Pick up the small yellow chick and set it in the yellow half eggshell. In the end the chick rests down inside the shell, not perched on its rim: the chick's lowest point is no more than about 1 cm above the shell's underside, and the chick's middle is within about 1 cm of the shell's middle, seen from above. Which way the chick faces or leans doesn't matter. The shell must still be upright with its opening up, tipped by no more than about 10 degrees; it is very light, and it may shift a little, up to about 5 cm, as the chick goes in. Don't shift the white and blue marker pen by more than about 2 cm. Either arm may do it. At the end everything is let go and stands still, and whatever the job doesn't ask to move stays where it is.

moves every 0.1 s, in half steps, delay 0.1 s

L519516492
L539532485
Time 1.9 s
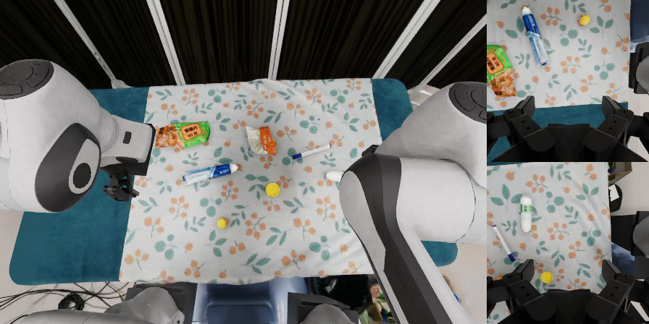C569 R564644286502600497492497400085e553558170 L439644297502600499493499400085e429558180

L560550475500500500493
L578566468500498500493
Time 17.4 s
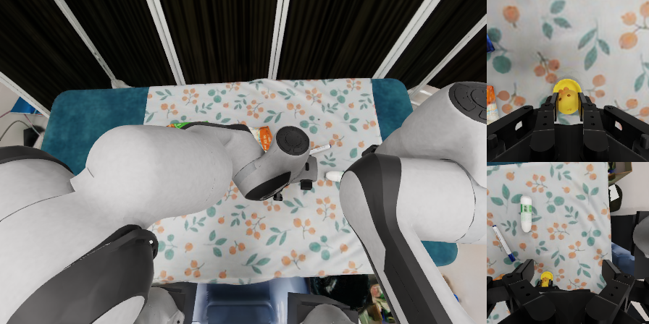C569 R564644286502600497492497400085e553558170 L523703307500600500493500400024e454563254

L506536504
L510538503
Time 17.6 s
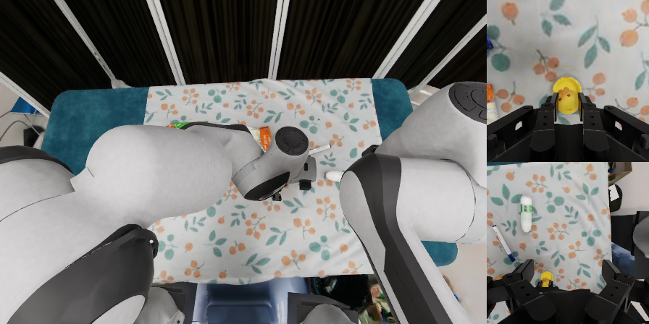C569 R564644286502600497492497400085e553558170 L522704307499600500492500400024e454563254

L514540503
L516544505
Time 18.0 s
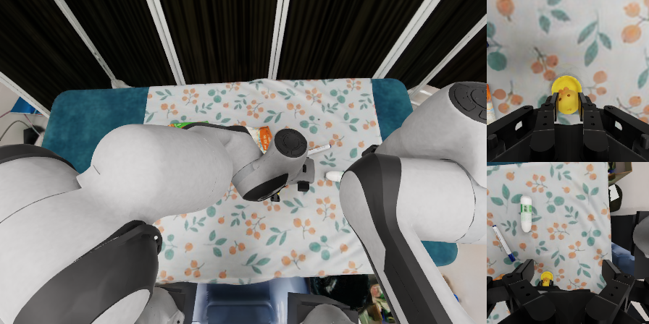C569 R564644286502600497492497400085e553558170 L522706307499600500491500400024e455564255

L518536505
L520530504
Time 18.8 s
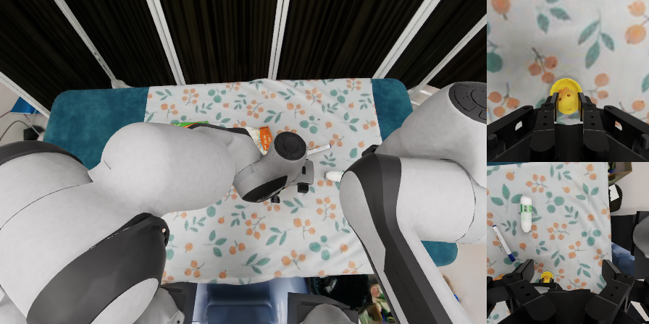C569 R564644286502600497492497400085e553558170 L522709307499600500492500400024e456566257

L510512505
L504504504
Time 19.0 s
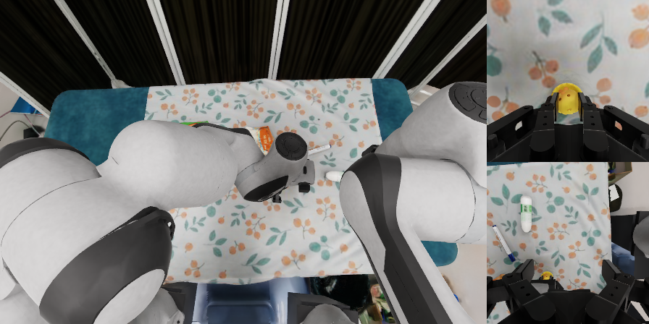C569 R564644286502600497492497400085e553558170 L524711307499600499493499400024e457567259

L500496502
L498496498
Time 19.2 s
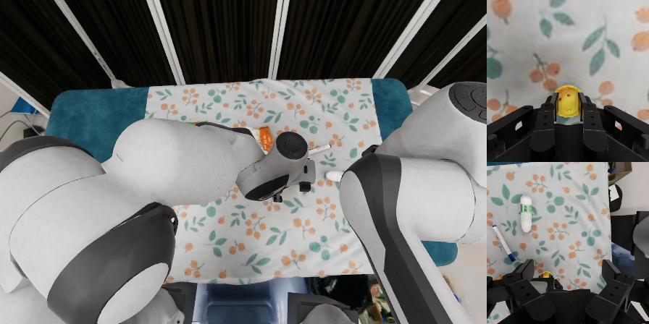C569 R564644286502600497492497400085e553558170 L524712308500600499494499400024e458568260

L496496496
L496496496
L496496496
L496496496
L496496496
L496496496
L496496496
L496496496
L496496496
L496496496
L496496498
L496496498
L496496498
L496496498502500500518
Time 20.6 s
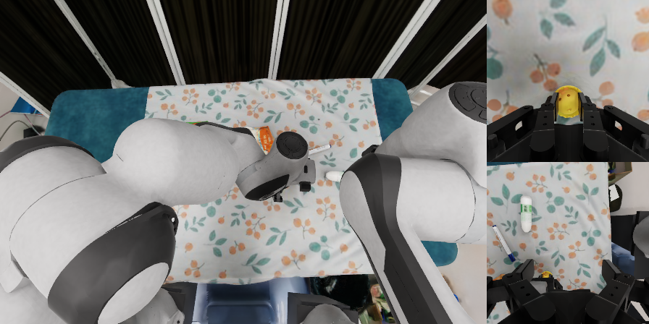C569 R564644286502600497492497400085e553558170 L524712307500600499493499400024e458568260

L496496498502500500518
L498496500502500500518
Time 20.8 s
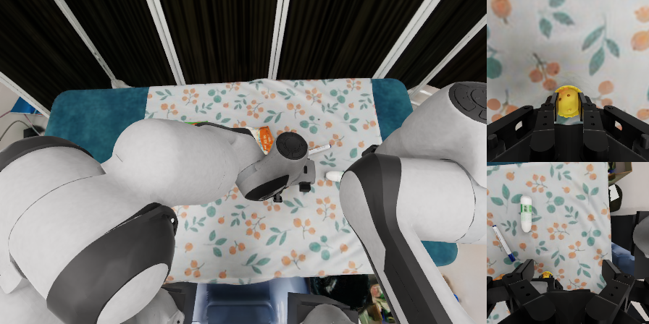C569 R564644286502600497492497400085e553558170 L524712307500600499493499400028e457568259

L500496502502500498511
L502496504
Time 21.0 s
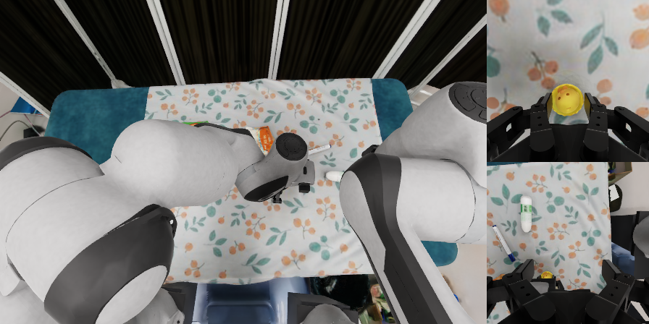C569 R564644286502600497492497400085e553558170 L524711307499600500493499400042e457567259

L504498504
hold
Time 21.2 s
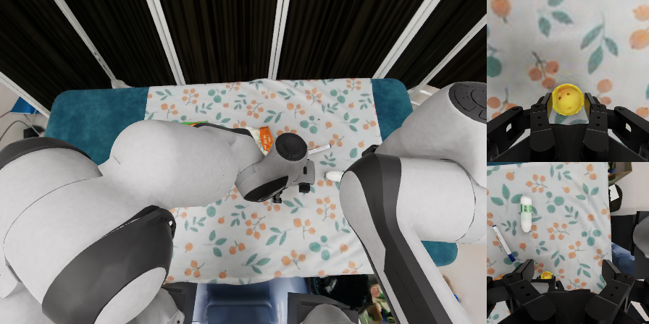C569 R564644286502600497492497400085e553558170 L524711307500600500493500400042e457567259

hold
hold
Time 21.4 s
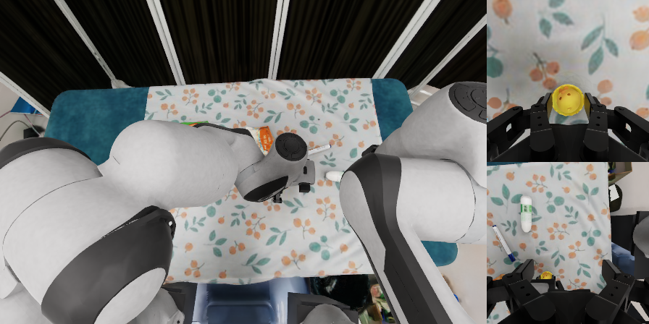C569 R564644286502600497492497400085e553558170 L524711307500600500493500400042e457567259

hold
hold
L500482500498500500510
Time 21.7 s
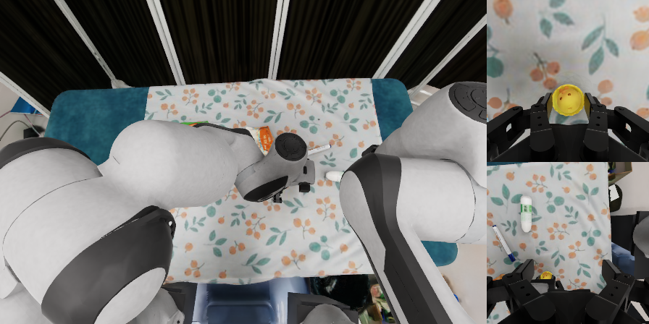C569 R564644286502600497492497400085e553558170 L524711307500600500493500400042e457567259

L500462500498500500510
L500430500498500500526
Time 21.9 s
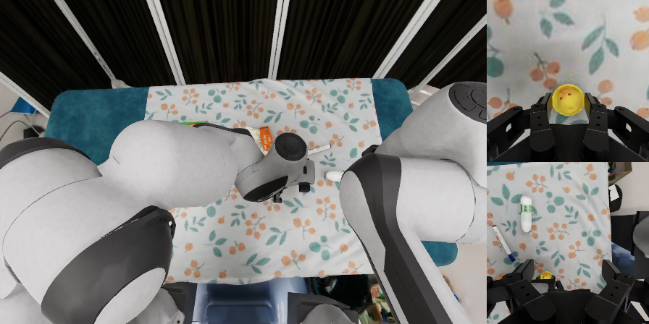C569 R564644286502600497492497400085e553558170 L524710307500600501493501400047e457567258

L500402496498500500517
L497384492496502500533
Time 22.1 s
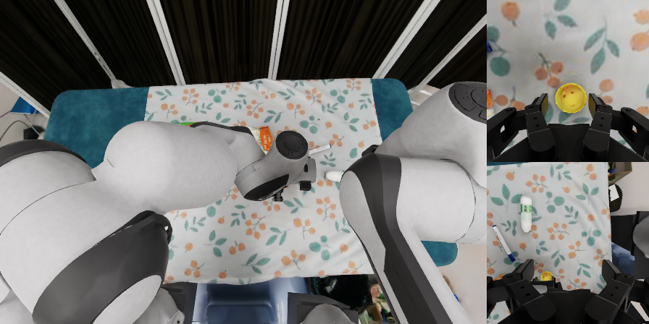C569 R564644286502600497492497400085e553558170 L524707308500600502494502400058e456565256

L495376490496502500521
L493410488494502500516
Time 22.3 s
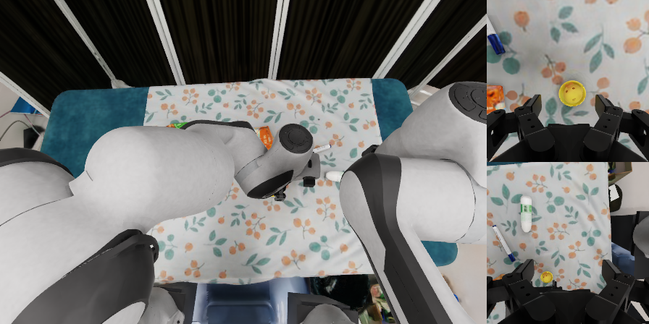C569 R564644286502600497492497400085e553558170 L525699309500600502494502400075e454562252

L491446487494502500500
L493482485492502499500
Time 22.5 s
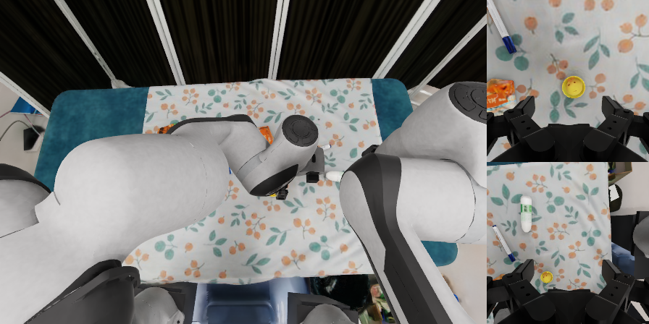C569 R564644286502600497492497400085e553558170 L525691309500600504494504400085e452559247

L497502482490502499500
L499508484490504499500
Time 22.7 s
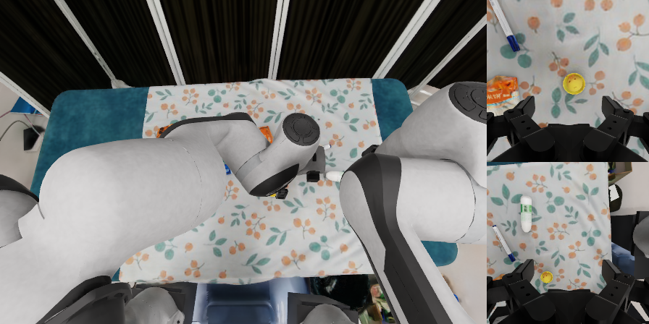C569 R564644286502600497492497400085e553558170 L524689309499600505494504400085e452558245

L501506486490504497500
L503502492492502497500
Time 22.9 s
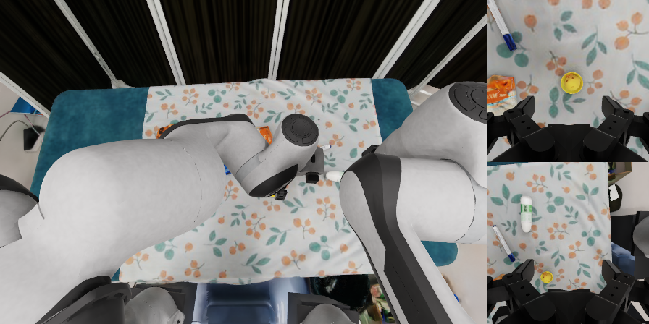C569 R564644286502600497492497400085e553558170 L524690308499600503494503400085e452558245

L504502496494502498500
L504502500
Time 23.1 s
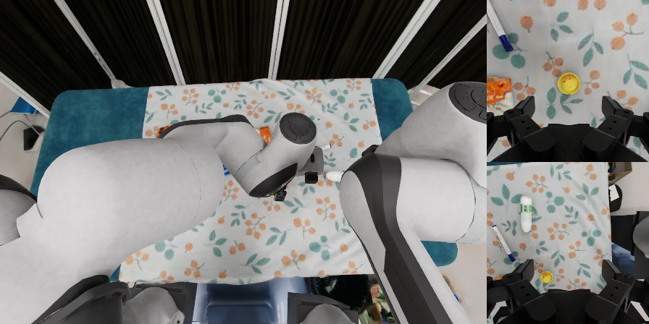C569 R564644286502600497492497400085e553558170 L523690307500600501493501400085e451558245

L506502500
L508500501
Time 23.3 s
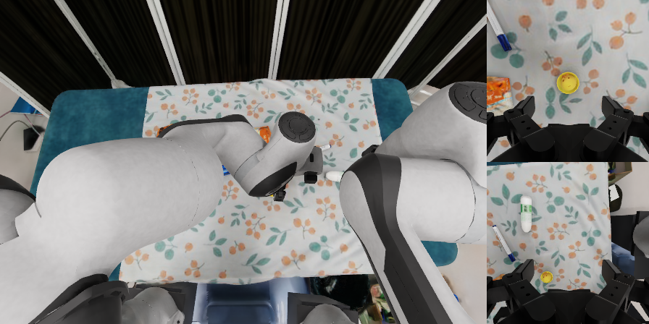C569 R564644286502600497492497400085e553558170 L523690307500600500493500400085e451558245

L506500502
L506502504
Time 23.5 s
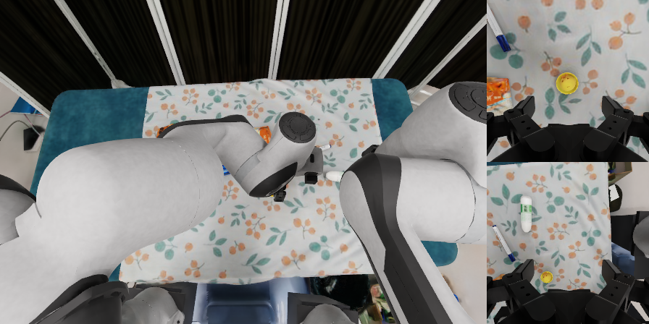C569 R564644286502600497492497400085e553558170 L523690307500600500493500400085e451558245

L504502504
L504502504
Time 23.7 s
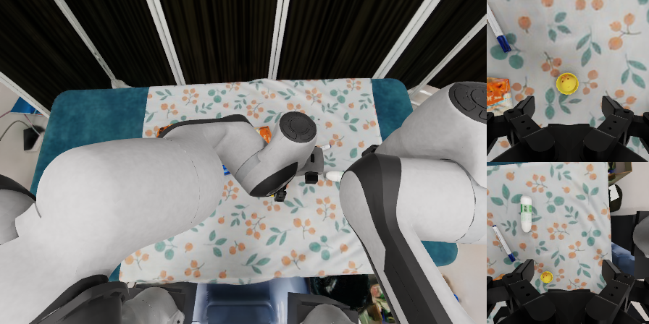C569 R564644286502600497492497400085e553558170 L524689307500600500493500400085e451558245

L502504502
hold
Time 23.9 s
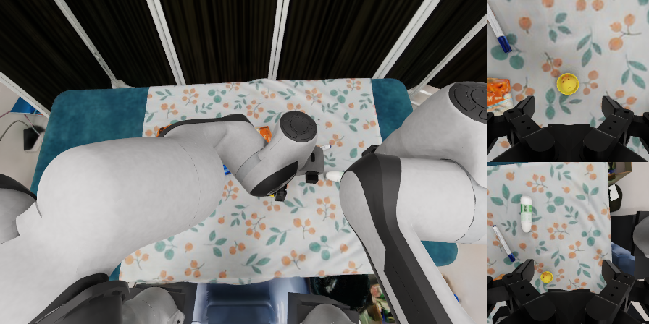C569 R564644286502600497492497400085e553558170 L524689307500600500493500400085e451558245

hold
hold
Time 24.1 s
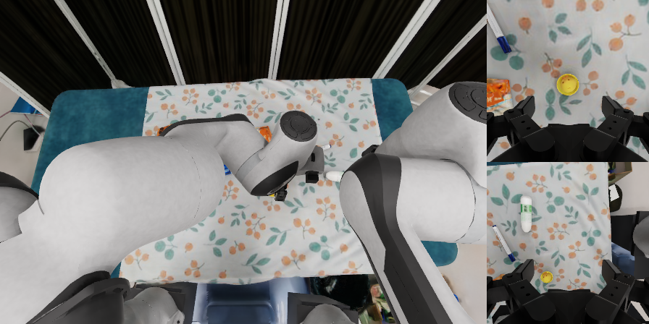C569 R564644286502600497492497400085e553558170 L524690307500600500493500400085e451558245

hold
hold
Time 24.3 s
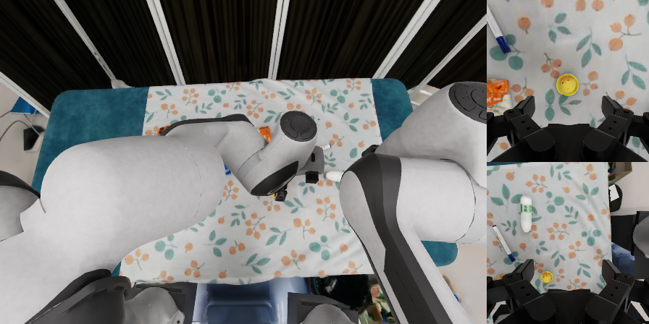C569 R564644286502600497492497400085e553558170 L524690307500600499493499400085e451558246

hold
hold
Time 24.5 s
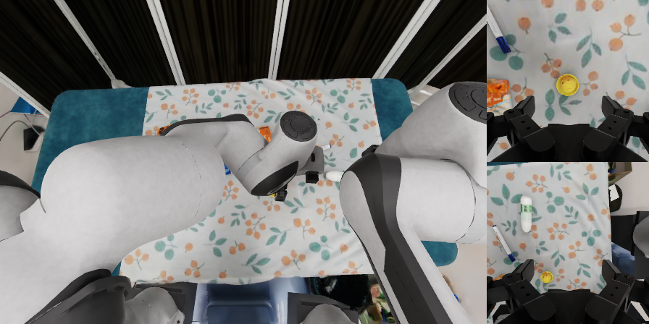C569 R564644286502600497492497400085e553558170 L524690307500600499493499400085e451558246

hold
hold
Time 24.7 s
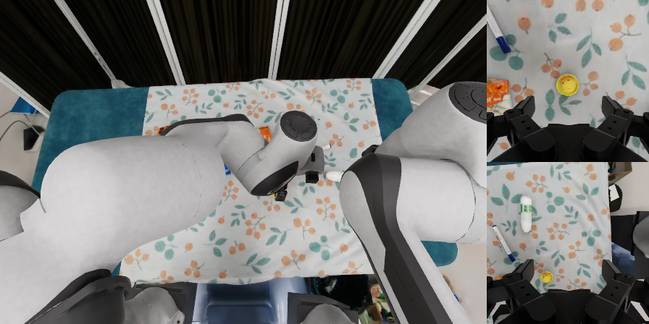C569 R564644286502600497492497400085e553558170 L524690307500600499493499400085e451558246

hold
hold
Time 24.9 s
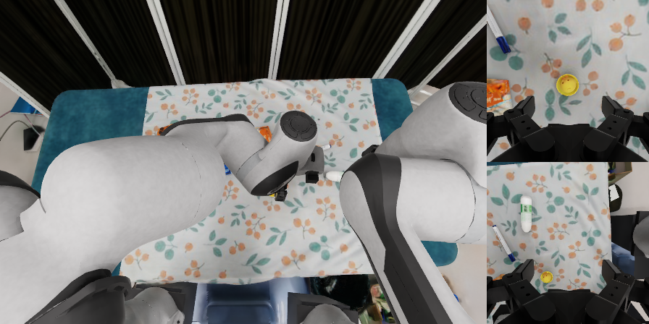C569 R564644286502600497492497400085e553558170 L524690307500600499493499400085e451558246

hold
hold
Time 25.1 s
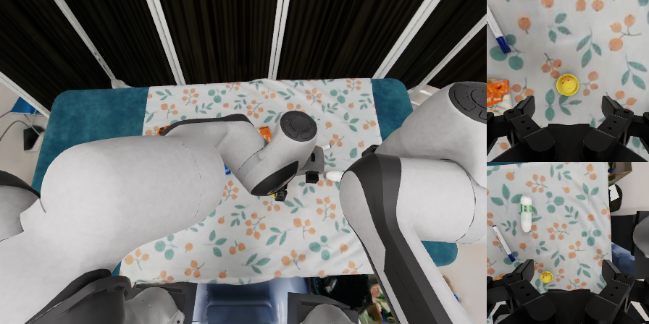C569 R564644286502600497492497400085e553558170 L524690307500600499493499400085e451558246

hold
hold
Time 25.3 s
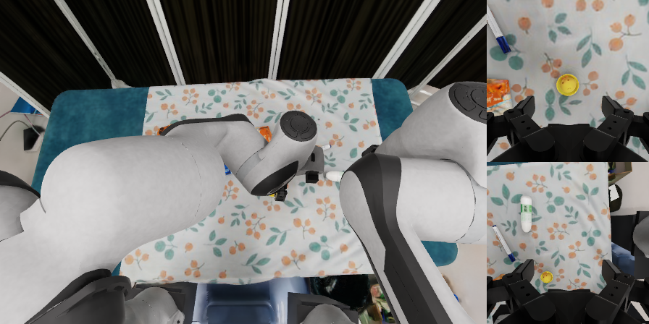C569 R564644286502600497492497400085e553558170 L524690307500600499493499400085e451558246

done
